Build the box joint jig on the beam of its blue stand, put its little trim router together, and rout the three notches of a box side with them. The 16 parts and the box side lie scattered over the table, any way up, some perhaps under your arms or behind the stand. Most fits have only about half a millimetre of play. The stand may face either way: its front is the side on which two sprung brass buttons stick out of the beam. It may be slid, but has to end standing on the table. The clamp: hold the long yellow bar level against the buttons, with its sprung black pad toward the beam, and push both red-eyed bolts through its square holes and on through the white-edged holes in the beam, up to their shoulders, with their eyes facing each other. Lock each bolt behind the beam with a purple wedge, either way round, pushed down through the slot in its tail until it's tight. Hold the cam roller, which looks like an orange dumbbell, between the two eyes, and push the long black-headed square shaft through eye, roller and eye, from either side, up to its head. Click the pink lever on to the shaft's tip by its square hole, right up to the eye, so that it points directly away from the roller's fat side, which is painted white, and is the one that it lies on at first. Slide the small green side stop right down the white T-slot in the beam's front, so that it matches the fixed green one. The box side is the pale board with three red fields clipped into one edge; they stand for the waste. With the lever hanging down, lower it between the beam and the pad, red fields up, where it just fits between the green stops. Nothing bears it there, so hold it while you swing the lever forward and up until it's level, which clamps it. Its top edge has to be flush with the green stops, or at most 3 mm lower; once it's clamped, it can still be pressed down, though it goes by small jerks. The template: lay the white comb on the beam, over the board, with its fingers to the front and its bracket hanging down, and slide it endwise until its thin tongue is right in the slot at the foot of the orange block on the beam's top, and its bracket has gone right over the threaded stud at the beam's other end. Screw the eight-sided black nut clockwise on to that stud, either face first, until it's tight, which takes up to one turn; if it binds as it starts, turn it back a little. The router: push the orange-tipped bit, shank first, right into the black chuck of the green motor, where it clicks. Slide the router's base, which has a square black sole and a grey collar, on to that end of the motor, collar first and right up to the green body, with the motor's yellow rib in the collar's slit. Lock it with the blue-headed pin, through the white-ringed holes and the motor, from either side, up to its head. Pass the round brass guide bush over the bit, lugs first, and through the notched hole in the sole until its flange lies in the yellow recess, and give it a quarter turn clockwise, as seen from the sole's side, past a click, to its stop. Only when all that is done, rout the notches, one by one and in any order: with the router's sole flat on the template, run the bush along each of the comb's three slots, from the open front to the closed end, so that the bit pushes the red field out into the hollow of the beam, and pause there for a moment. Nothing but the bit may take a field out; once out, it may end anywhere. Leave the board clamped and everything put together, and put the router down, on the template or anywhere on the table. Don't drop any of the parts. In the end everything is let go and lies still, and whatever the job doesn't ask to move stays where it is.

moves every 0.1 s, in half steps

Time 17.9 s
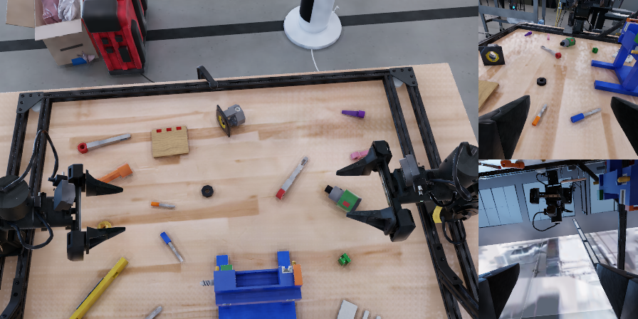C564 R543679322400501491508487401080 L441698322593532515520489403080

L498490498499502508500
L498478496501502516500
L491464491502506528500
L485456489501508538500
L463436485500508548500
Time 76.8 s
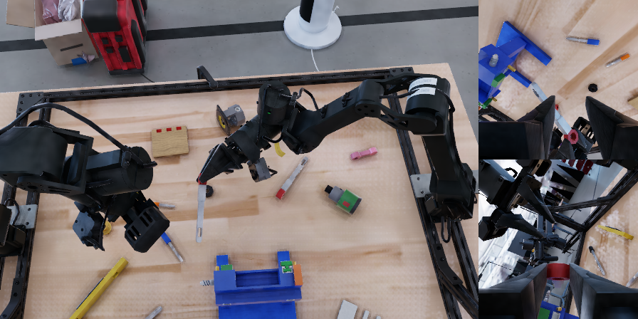C564 R479682330428498431471591529022 L461677312537593502436524573030

R537582517462488455490 L447626487468500566500
R533568511469490461490 L437618487464496567500
R526546506478492472490 L431600482460490565500
R520538504484494479490 L430586478459488563500
R510516503491498489490 L440574475466488549500
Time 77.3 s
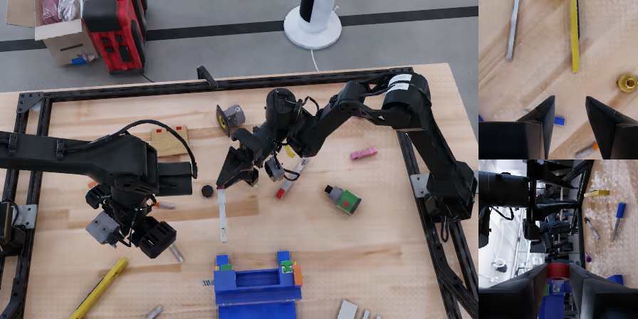C564 R487698333433501426499600501022 L443707308479593469422504563030

R504506500 L452568474473488538500
L470556479486494519500
L487548487496498506500
L495526494
L496510498
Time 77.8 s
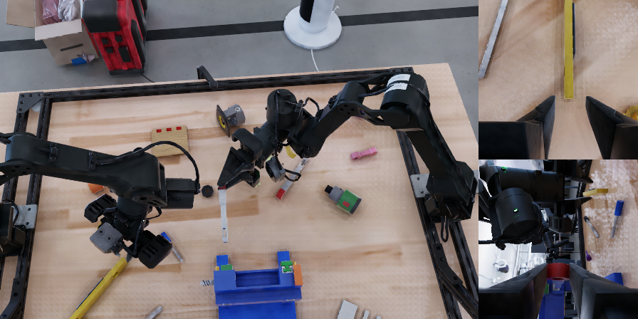C564 R487698333433501426500600501022 L438718304470587460420500560030

hold
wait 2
L498506498
L498512496
L497524494
L497530492
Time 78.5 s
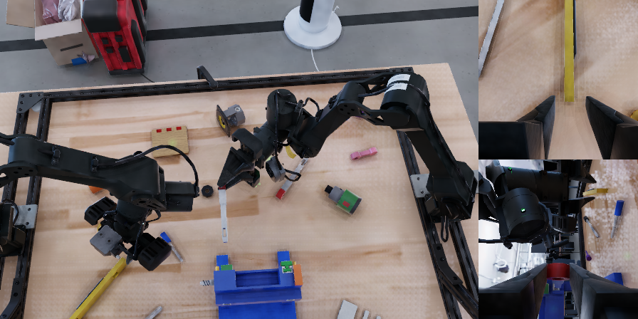C564 R487698333433501426500600501022 L437721303470587460420500560030

L493532489
L493532491
L495528494
L496520496
L498510496
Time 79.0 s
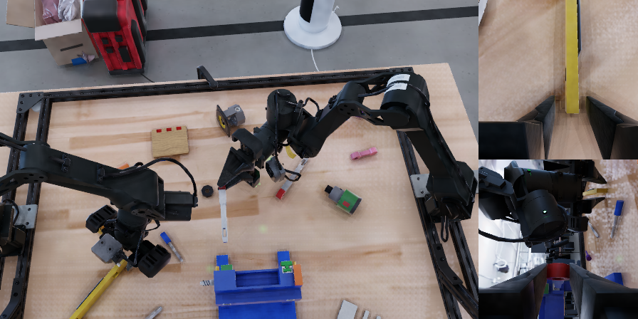C564 R487698333433501426500600501022 L436727302470587460420500560030

L498504498
hold
hold
L500500500498500500471
L500500500498500500471
